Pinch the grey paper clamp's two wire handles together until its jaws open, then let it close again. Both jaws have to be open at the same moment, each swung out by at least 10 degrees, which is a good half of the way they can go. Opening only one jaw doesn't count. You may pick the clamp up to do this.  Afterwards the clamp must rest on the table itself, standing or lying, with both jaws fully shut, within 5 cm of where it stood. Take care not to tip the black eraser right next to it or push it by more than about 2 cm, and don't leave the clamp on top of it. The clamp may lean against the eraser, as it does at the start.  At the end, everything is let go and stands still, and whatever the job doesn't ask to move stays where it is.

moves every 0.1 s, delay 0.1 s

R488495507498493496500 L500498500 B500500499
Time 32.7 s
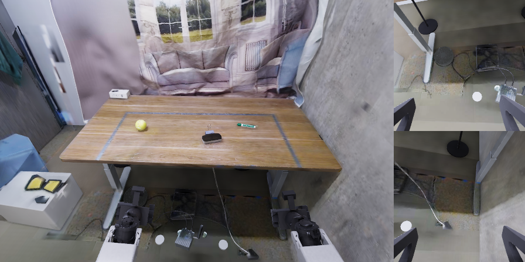C537 R589688361512564576598482500090e578653212 L438683364490562578598518498089e445653213 E500538

R477488515495486492500 L499497499
R474482520495483490500 L499493499
R482475525497484489500 L500488498
R484477524497484489500 L500484498
R481480522496484489500 L499481499
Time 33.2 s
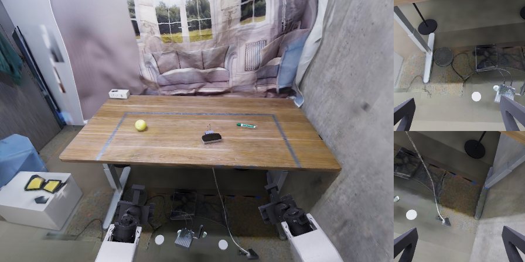C537 R575684367500570571592472527090e590650221 L438679364490562578598518498089e445653214 E500538

R480480522496484489500 L499479499
R481480523496484489500 L498477500
R483478525497485489500 L498475500
R484477526497485489500e519479547 L498476500
R482476526497484489500 L498477500
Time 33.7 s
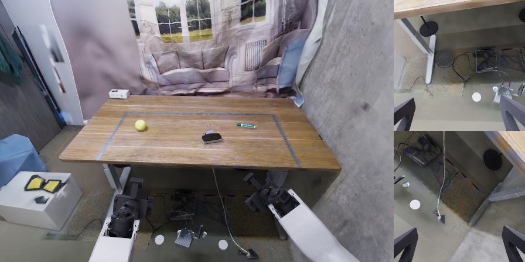C537 R560677374491577563573462557090e604642240 L438669364490562578598518498089e444653215 E500538

R480477526497485489500 L498478500
R478477525496484489500 L498481500
R479476527496483489500e505470552 L498484500
R476474529496482488500e500468555 L499490500
R473472531496481488500e495466556 L499493500
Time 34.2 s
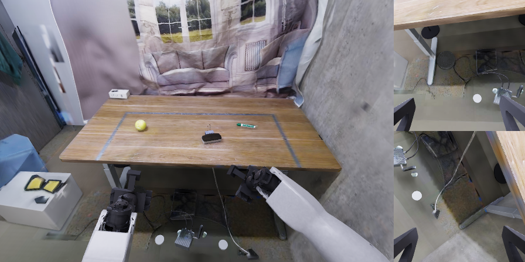C537 R546671382487585551546459579090e608630262 L438659364490562578598518498089e443653217 E500538

R470472530496480488500e490465556 L499497499
R469471531496479487500e484464556 L498499499
R466471531496478487500e478463556 L498500499
R464470532495478487500e473462555 L499501499
R475475525497485491500e478473539
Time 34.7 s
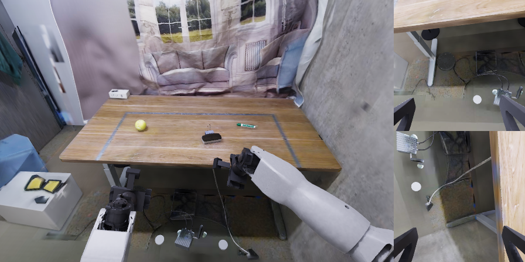C537 R535665390487590541517462591090e605620279 L438658364490561578598519498089e443653217 E500538

R477476524498487492500e477475534 L499501499
R480480521499488493500
R483484517499490494500
R490489511500495497500
R493491509500496497500
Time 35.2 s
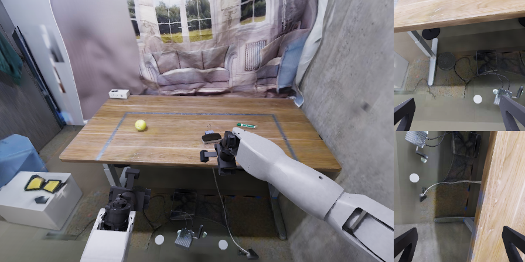C537 R524657398489594533492466594090e595610293 L438658364490562578598518498089e443653217 E500538

R494493508499495497500
R495494509499496497500 Le512501500
R492492509500496497500 Le518502501
R493491509500496497500 L502500500
R494492507500497498500 L503500500
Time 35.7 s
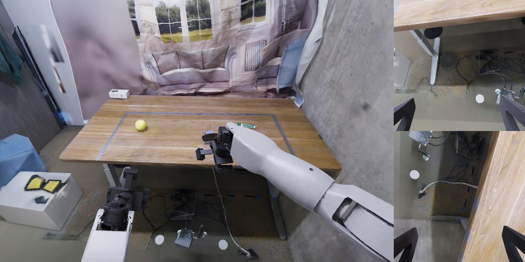C537 R520656400491595530483469594090e591606297 L436658364489562578598518499089e447653217 E500538

R495493507500497498500
R496494507499497498500
R497495506
R498495504
R501497503
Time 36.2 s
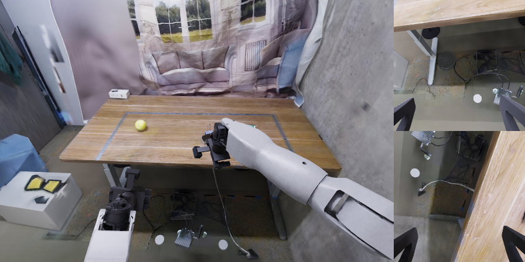C537 R518654401492596528478471593090e588604300 L437658364490562578598518498089e449653217 E500538

R502498502
R502498502
R502498502
R501498502
R501499502
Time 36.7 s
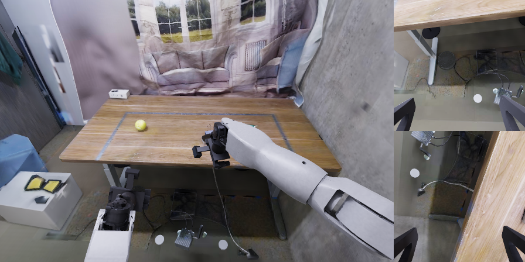C537 R518654402492596528478471593090e587604300 L437658364490562578598518498089e450653217 E500538

hold
hold
B505500500
B510500500
B515500500
B518500500
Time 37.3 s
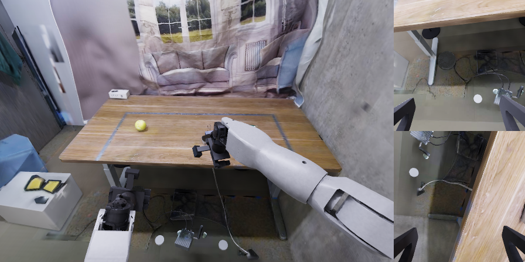C537 R518654402492596528478471593090e587603300 L437658364490562578598518498089e450653217 E500538

B519500500
B519500500
B519500500
B520500500
B520500500
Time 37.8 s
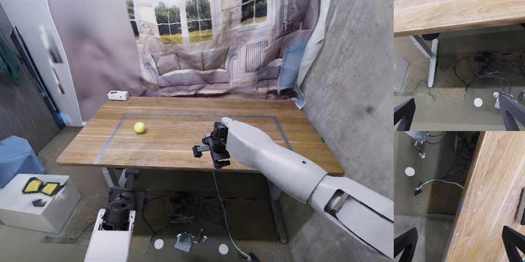C537 R518654402492596528478471593090e587603300 L437658364490562578598518498089e450653217 E500538

B520500500
B519500500
B519500500
B519500500
B519500500
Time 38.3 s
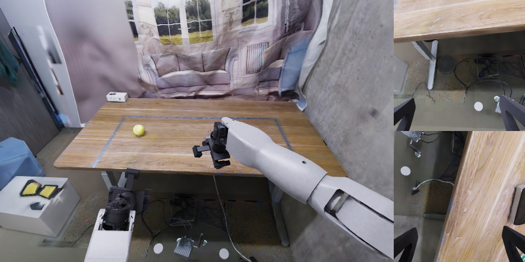C537 R518654402492596528478471593090e587603300 L437658364490562578598518498089e450653217 E500538

B519500500
B519500500
B519500500
B520500500
B520500500
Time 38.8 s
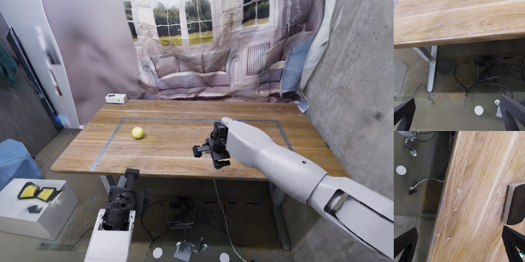C537 R518654402492596528478471593090e587603300 L437658364490562578598518498089e450653217 E500538

B520500500
B519500500
B519500500
B519500500
B519500500
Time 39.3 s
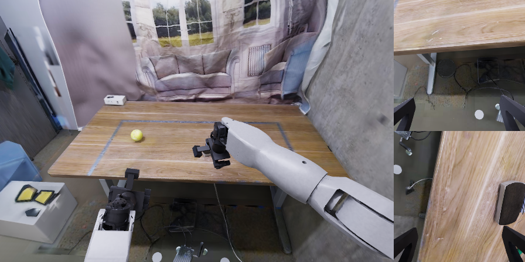C537 R518654402492596528478471593090e587603300 L437658364490562578598518498089e450653217 E500538

B519500500
B519500500
B519500500
B520500500
B520500500
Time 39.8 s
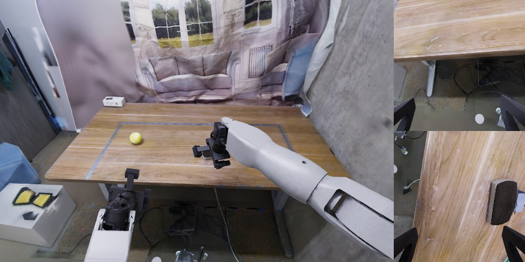C537 R518654402492596528478471593090e587603300 L437658364490562578598518498089e450653217 E500538

B520500500
B519500500
B519500500
B519500500
B519500500
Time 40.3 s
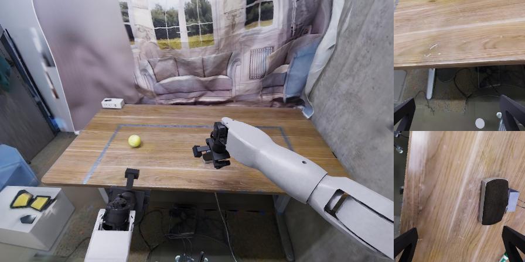C537 R518654402492596528478471593090e587603300 L437658364490562578598518498089e450653217 E500538

B519500500
B519500500
B519500500
B519500500
B520500500
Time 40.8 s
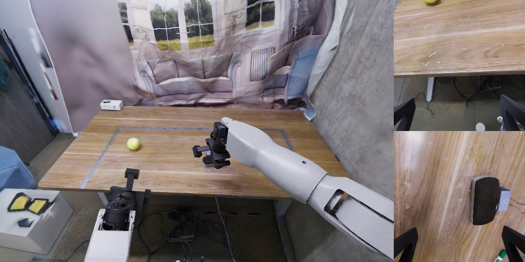C537 R518654402492596528478471593090e587603300 L437658364490562578598518498089e450653217 E500538

B520500500
B520500500
B520500500
B519500500
B519500500
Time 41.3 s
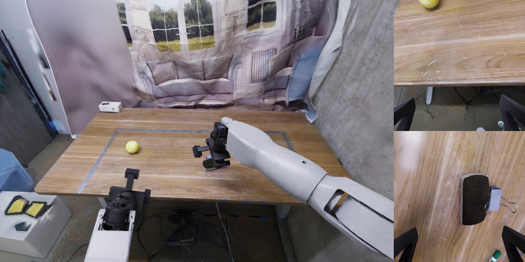C537 R518654402492596528478471593090e587603300 L437658364490562578598518498089e450653217 E500538

B519500500
B519500500
B519500500
B519500500
B519500500
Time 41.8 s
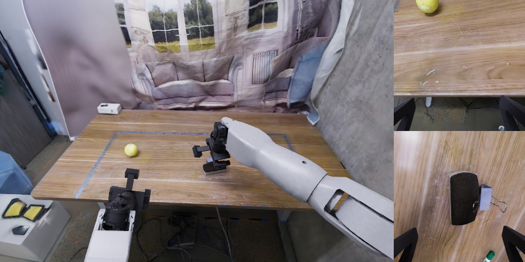C537 R518654402492596528478471593090e587603300 L437658364490562578598518498089e450653217 E500538

B520500500
B520500500
B520500500
B519500500
B519500500
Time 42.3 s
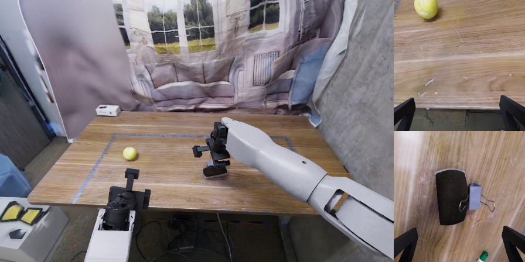C537 R518654402492596528478471593090e587603300 L437658364490562578598518498089e450653217 E500538

B519500500
B519500500
B519500500
B519500500
B514500500
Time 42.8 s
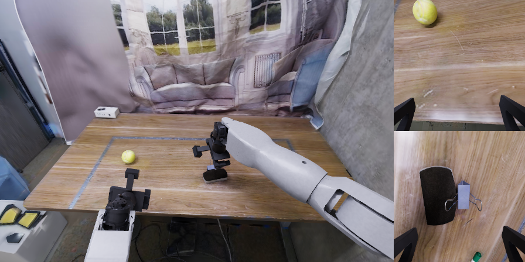C537 R518654402492596528478471593090e587603300 L437658364490562578598518498089e450653217 E500538

B509500500
B505500500
hold
hold
hold
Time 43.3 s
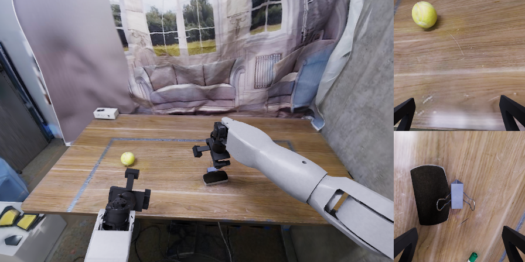C537 R518654402492596528478471593090e587604300 L437658364490562578598518498089e450653217 E500538

hold
R500510501501500500493
R500520501501500499493
R499527502
R496529500
R496526500
R497517499
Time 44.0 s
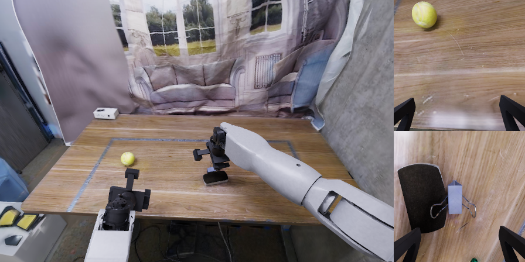C537 R519662404493595529478470593083e584605300 L437658364490562578598518498089e450653217 E500538

R498513501
R498512502
R498512500
R497510499
R497510500
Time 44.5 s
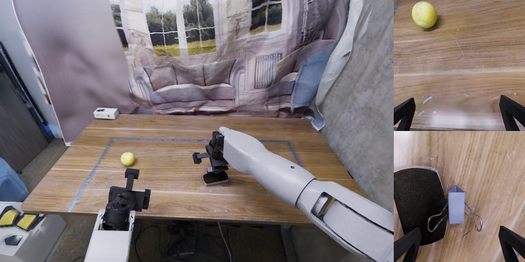C537 R518667406493595529478470593083e581606299 L437658364490562578598518498089e450653217 E500538

R498511500
R497510500
R498508499
R498505498
R498503498
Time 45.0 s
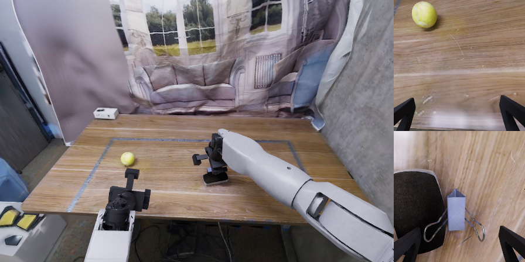C537 R518670407493595529478470593083e579607299 L437658364490562578598518498089e450653217 E500538

R499503498
R499503498
R499503498
R499502499
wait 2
R499500500500500500460
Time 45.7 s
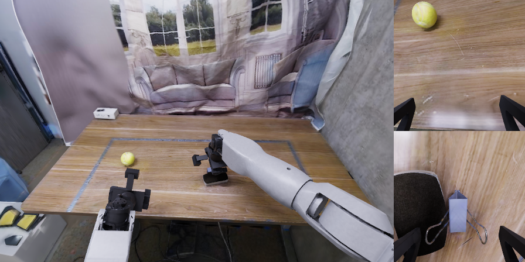C537 R518670406493595529478470593083e579607299 L437658364490562578598518498089e450653217 E500538

R500499500500500500460
R500497500500500500461
R501496500500500500480
R501498498499501500492
R501498499499501500493
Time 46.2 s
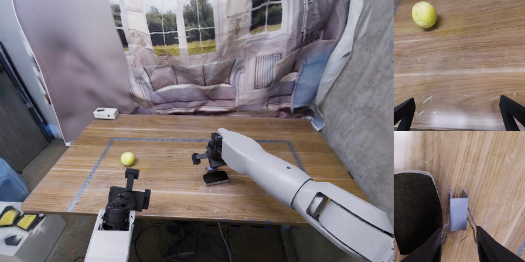C537 R517669407493595530478469592036e579607300 L437658364490562578598518498089e450653217 E500538

R502499499499500500493
R501498499
R501499500
R502499500
R502499500
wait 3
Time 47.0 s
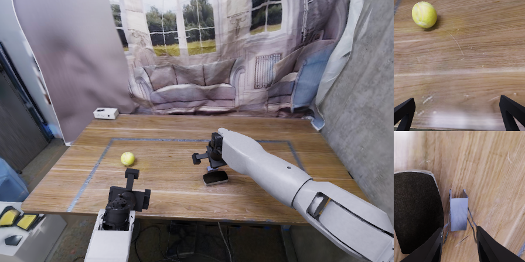C537 R518669407493595530478470593036e579607300 L437658364490562578598518498089e450653217 E500538

R501502500500501500519
R500504499500501500519
R499505499500500500512
R499506499
R498504499
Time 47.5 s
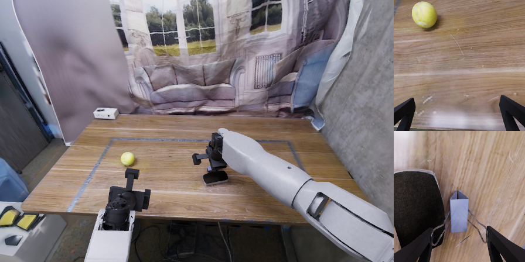C537 R518669407493595529478470593056e579607300 L437658364490562578598518498089e450653217 E500538

R499503500
R498501500
R498501500
R498500500
R498500500
R498501500
R498501500
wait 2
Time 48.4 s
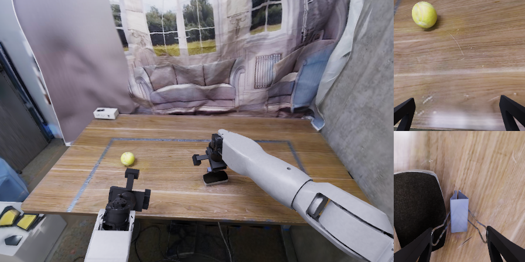C537 R518670406493595529478470593056e579607299 L437658364490562578598518498089e450653217 E500538

hold
R501499500500500500534
R501497499500500500534
R502487496500500500520
R503478494
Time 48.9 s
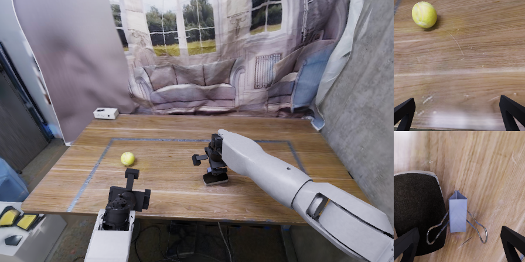C537 R517669406493595529478470593089e581607299 L437658364490562578598518498089e450653217 E500538

R505466492
R507458490
R507458493
R506462497
R504478499
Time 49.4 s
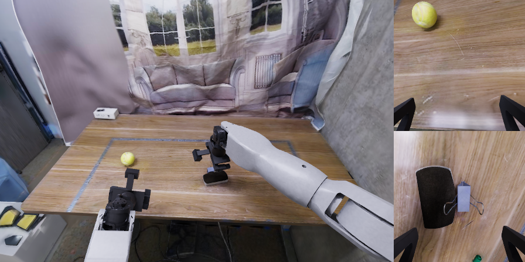C537 R519653400493596528478471593089e588604299 L437658364490562578598518498089e450653217 E500538

R502492500
R502498501
hold
hold
hold
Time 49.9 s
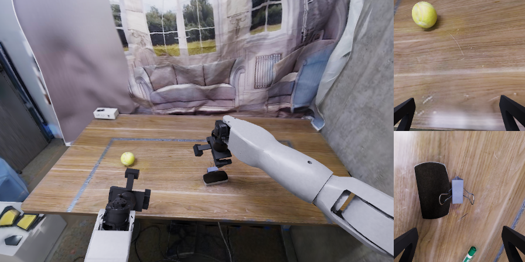C537 R519650400493595529478470593089e590603300 L437658364490562578598518498089e450653217 E500538

hold
hold
hold
hold
hold
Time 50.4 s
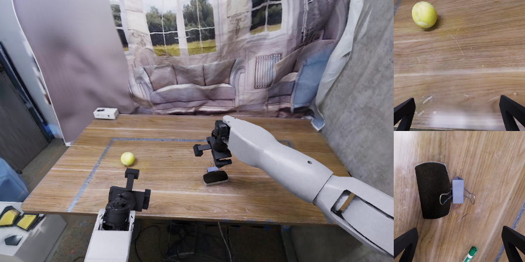C537 R519650400493595529478470593089e590603300 L437658364490562578598518498089e450653217 E500538

hold
hold
hold
hold
hold
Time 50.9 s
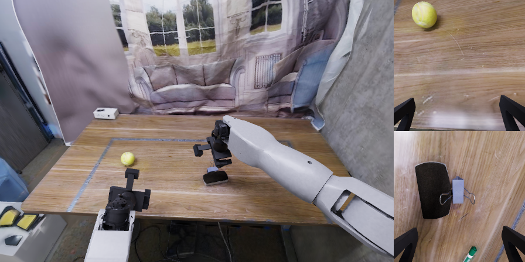C537 R519650400493595529478470593089e590603300 L437658364490562578598518498089e450653217 E500538

done
